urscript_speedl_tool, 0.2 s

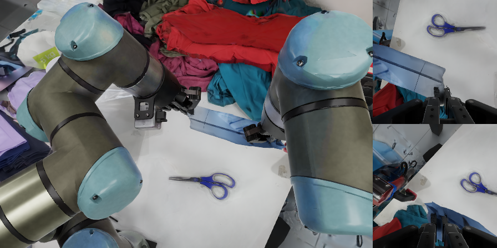R 108 487 229, 2 98 20, -98 6 -20, 9. L -70 488 314, 30 94 19, -95 27 15, 9. Camera 756, -13 86 49, 99 15 0

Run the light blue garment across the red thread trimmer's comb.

speedl(in_tool([0.004, -0.047, -0.020, 0.02, 0.00, 0.05]), a=5) # right
rq_move(254) # right
speedl(in_tool([-0.027, -0.052, -0.002, 0.06, 0.00, 0.09]), a=5) # left
rq_move(255) # left
